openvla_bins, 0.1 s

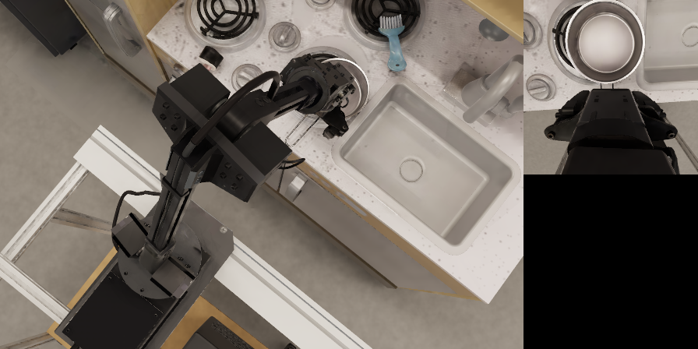R 78 -86 793, 0 14 99, 73 68 -10, 51. Camera 842, 0 -17 -99

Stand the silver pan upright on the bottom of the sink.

128 128 128 128 128 128 255
